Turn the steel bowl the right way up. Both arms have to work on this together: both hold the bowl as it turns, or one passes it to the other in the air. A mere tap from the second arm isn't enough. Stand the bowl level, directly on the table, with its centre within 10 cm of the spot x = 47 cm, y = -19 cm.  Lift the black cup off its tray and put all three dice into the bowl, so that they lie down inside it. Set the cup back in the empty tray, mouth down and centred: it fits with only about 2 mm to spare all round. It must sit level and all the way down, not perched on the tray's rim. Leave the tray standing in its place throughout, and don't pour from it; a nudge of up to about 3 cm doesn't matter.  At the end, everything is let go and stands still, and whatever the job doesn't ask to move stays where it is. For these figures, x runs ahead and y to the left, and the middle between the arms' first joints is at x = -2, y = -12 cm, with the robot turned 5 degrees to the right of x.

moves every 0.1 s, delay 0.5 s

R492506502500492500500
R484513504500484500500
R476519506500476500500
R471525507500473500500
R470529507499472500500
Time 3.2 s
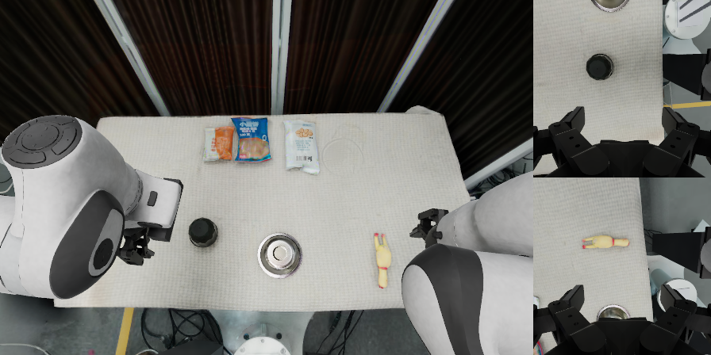C566 R574647273501600501488501401085e560563154 L449647286500600501488501401085e435562169

R471530507499472500500
R472530507498471500500
R472530507498471500500
R473530507499471500500
R473530508499471500500
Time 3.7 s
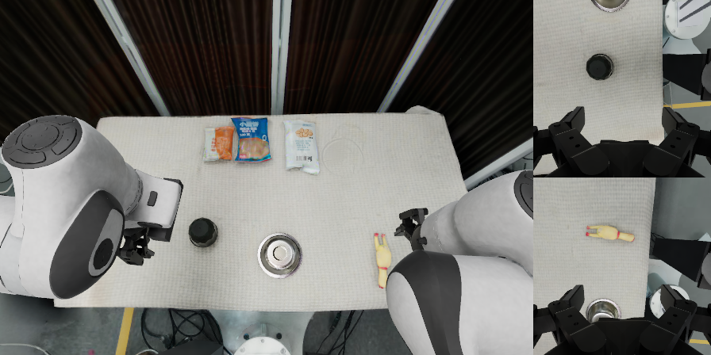C566 R568649274501600502510502400085e562562155 L449647286500600501488501401085e435562169

R473529507499471500500
R473529507499472500500
R473529507499472500500
R473530507498472500500
R474530507498471500500
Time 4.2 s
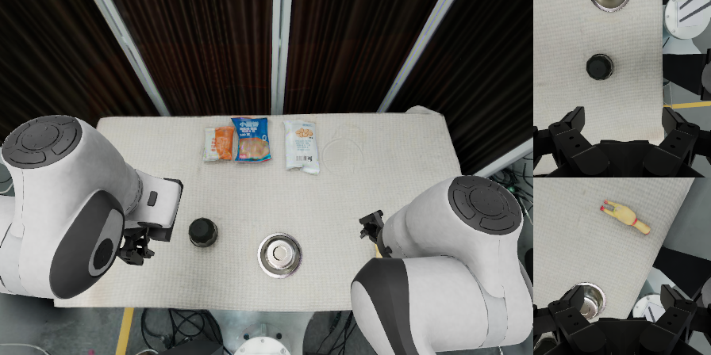C566 R557658277501600502544501410085e566560161 L449647286500600501488501401085e435562169

R474530507498471500500
R474530508499471500500
R474529508499471499500
R473529508499471499500
R473528508499471499500
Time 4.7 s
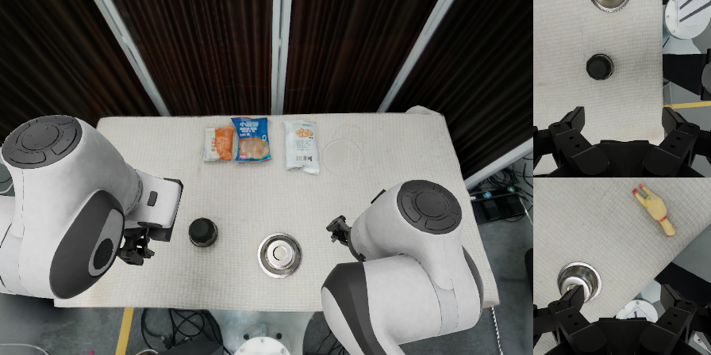C566 R546666279500600502573501431085e568557169 L449647286500600501488501401085e435562169

R473528509499472499500
R474527511499472499500
R474527512499471499500
R473527512499471499500
R473528512499471499500
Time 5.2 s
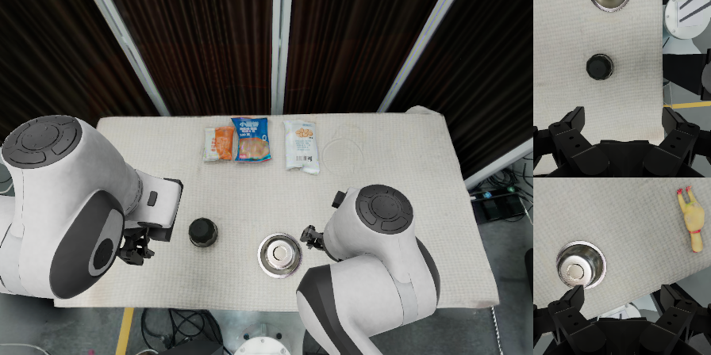C566 R536674281499600501592501461085e567555179 L449647286500600501488501401085e435562169

R473528512499472499500
R472529511499472499500
R472529511499472499500
R472533511499471499500
R473535511499473499500
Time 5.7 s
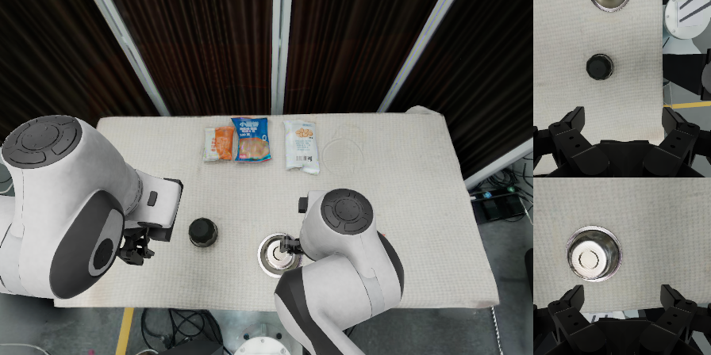C566 R526682282499600501600501496085e564554190 L449647286500600501488501401085e435562169

R479530509499479499500
R485530507499487499500
R490528506499492499500
R493526504499495500500
R495524503499496500500
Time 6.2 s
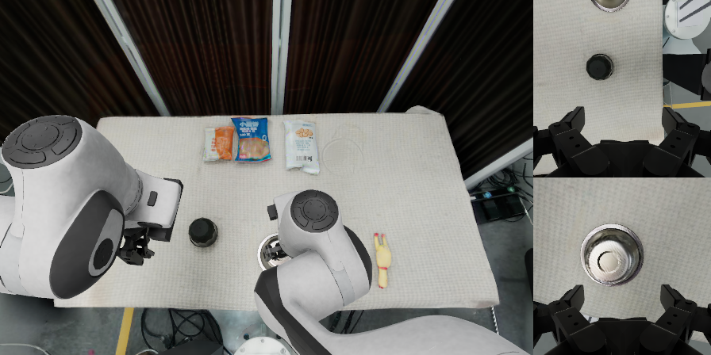C566 R517690285499600501595501531085e559555201 L449647286500600501488501401085e435562169

R495521503499497500500
R495519503
R495517503
R495517503
R495517502
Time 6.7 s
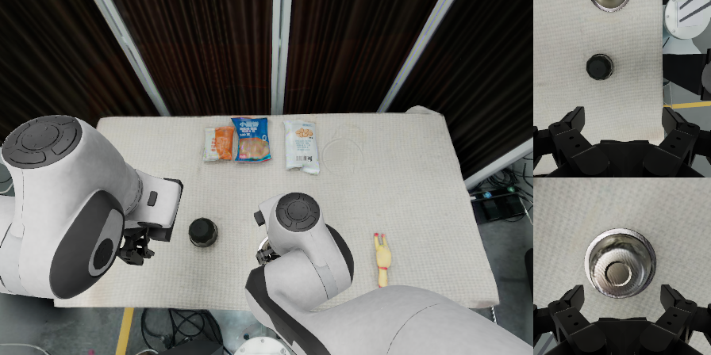C566 R513698286499600500590501544085e554557210 L449647286500600501488501401085e435562169

R496515502
R496512502
R496510502
R496508502
R496507502
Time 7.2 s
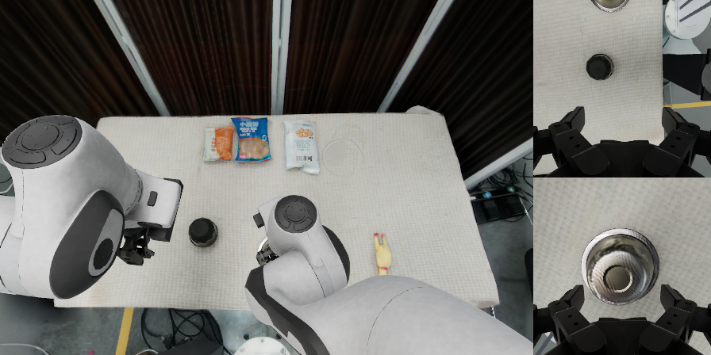C566 R513703286499600500589501545085e552559214 L449647286500600501488501401085e435562169

R496506501
R497505501
R498503501
hold
hold
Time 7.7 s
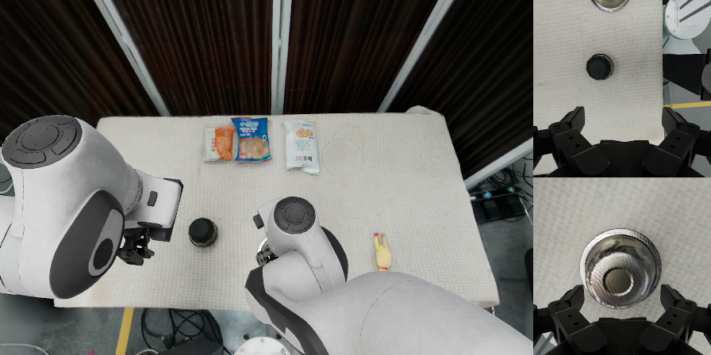C566 R513705286499600499589501546085e551559216 L449647286500600501488501401085e435562169

R501498499
R501498499
R501498499
R501498499
R501498499
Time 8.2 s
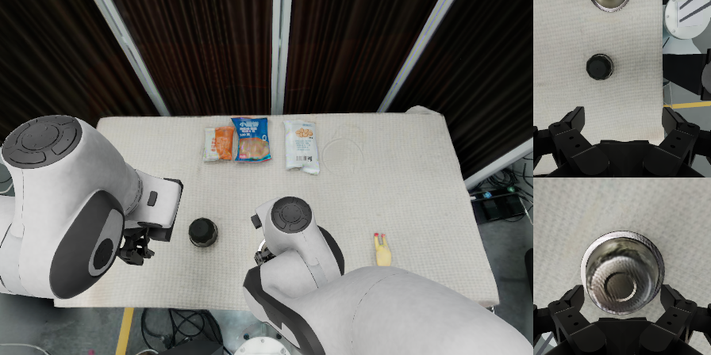C566 R512707287500600499589501546085e550560218 L449647286500600501488501401085e435562169

R501498499
R501498499
R501498499
R501498499
R501498499
R501498499
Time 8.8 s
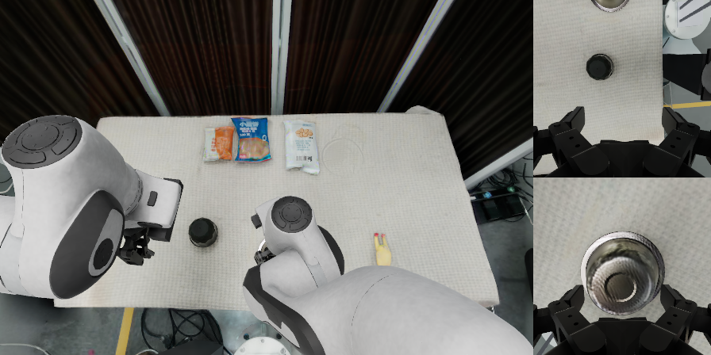C566 R512707287499600499589501546085e550560218 L449647286500600501488501401085e435562169

R501498499
R501498499
R501498499
R501498499
R501499499
R501499498
R502500498
R502500498
R501500498
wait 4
R498503500
R496505500
R496507500
R496508501
R497509501
R497510502
R497511502
R496511502
R496512503
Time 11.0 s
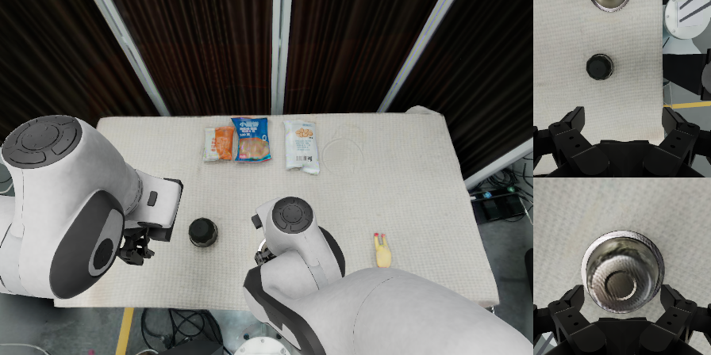C566 R512706286499600499589501546085e550560217 L449647286500600501488501401085e435562169

R496513503
R496514504
R496515504
R495516505
R495516505
R495516505
R495516505
R495515505
R495514505
R495513505
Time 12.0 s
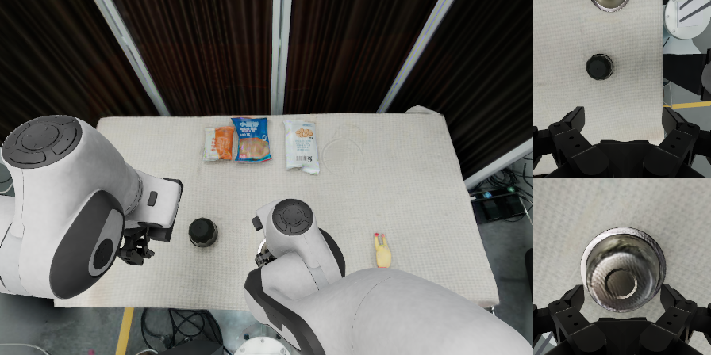C566 R512707286499600499589501546085e550560217 L449647286500600501488501401085e435562169

R495512505
R496511505
R496508505
R497504505
R497501504
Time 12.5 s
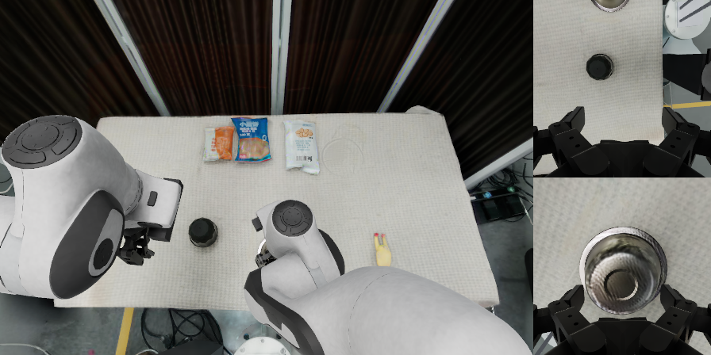C566 R512709285499600499589501546085e549561219 L449647286500600501488501401085e435562169

R499501502
hold
hold
hold
hold
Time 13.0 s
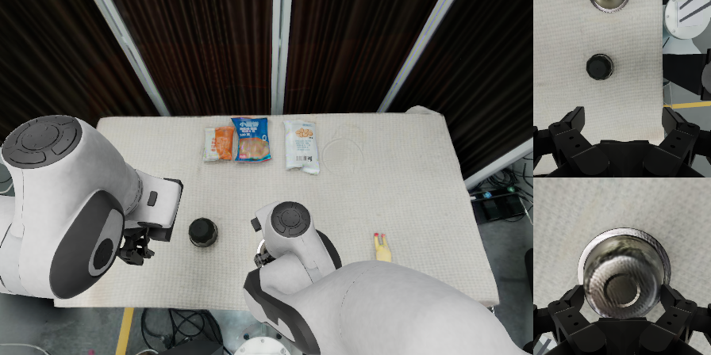C566 R511711286499600499588501547085e548562221 L449647286500600501488501401085e435562169

R501500498500500499466
R501500498500500499466
R501501498500499499466
R501500498500499499467
R501500498500499499467
R501500498500499499467
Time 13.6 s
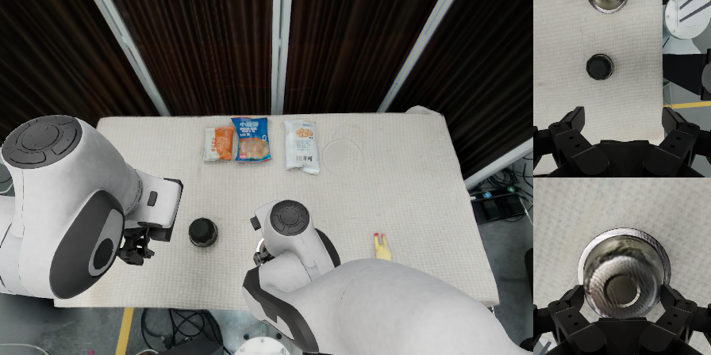C566 R511711287499600500589501546085e547562222 L449647286500600501488501401085e435562169

R501500498
R501500498
R501500498
R501500498
R501485498
R502470498500499500490
R505458502500499508490 L512504508498501492460
R508447506501499516490 L525509516495503484460
R513446509501498523490 L536513524493505477460
R519451508502498526490 L541517531491506474474
R520458506503498527490 L542520536489506473488
R519464504503498527490 L542521538489506473500
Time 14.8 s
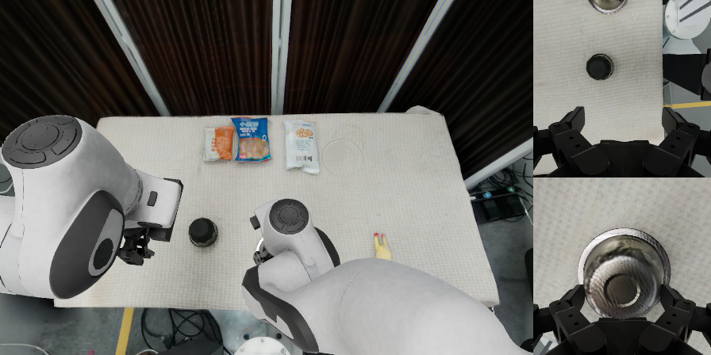C566 R510710287499600499589502546084e548562221 L449647286500600501488501401085e435562170

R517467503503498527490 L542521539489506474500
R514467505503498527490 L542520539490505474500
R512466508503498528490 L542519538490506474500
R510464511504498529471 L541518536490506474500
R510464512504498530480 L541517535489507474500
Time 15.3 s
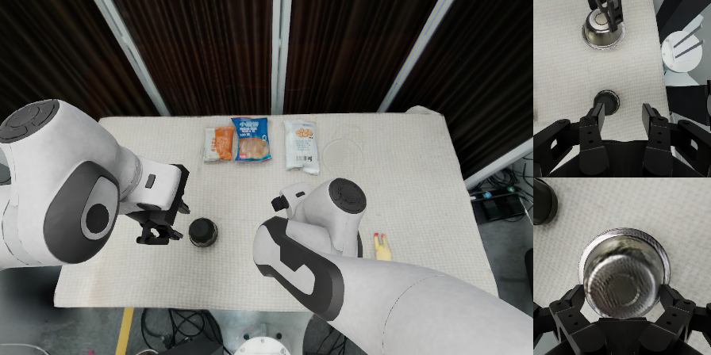C566 R513698293470595499585528544084e554559214 L462650291528596494482499402043e433558181

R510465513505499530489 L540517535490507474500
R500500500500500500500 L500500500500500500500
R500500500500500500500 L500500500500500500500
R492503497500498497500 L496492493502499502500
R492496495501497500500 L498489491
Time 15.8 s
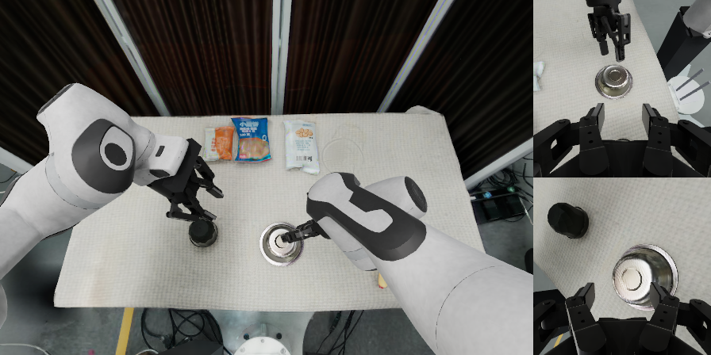C566 R519691296440580498572554544058e559558214 L477656302558580482475496403043e435555205

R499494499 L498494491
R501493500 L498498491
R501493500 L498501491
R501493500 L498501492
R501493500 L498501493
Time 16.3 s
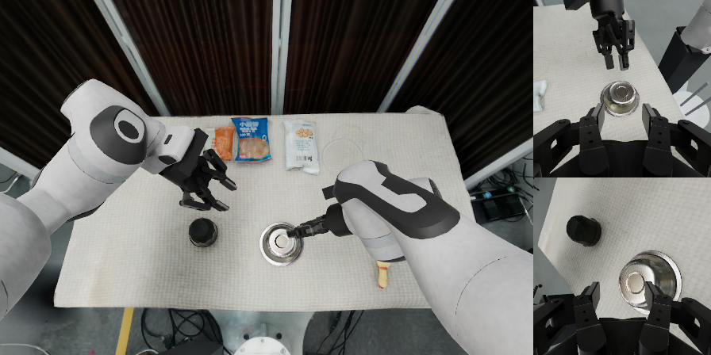C566 R521689297432573499566562543051e561558215 L482658307565572477472495404043e438556217

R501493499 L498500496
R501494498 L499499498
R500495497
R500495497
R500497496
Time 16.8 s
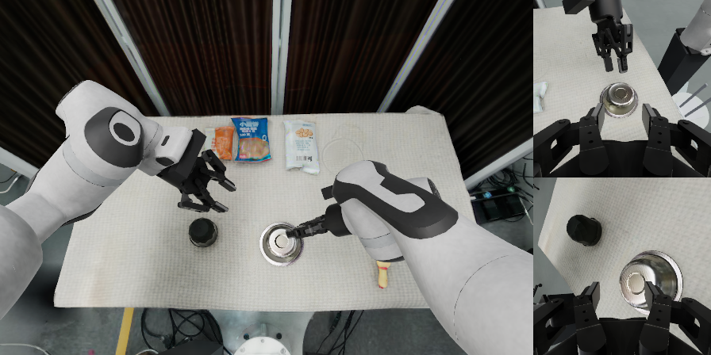C566 R520689297432573499566562543051e561558216 L482657306565572477472495404043e437555215

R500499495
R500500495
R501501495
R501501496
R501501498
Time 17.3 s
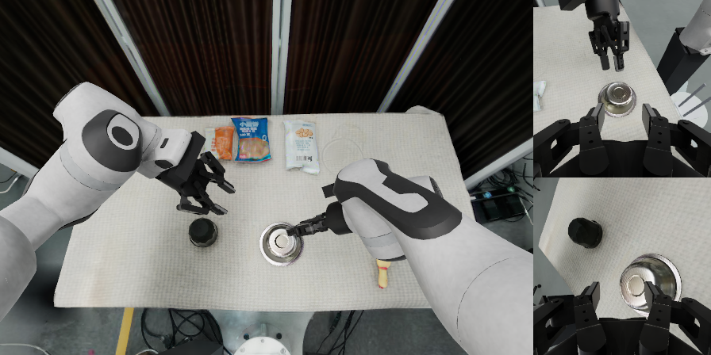C566 R520687298431573500565562544051e561558215 L482656305565573478473495404043e436555213

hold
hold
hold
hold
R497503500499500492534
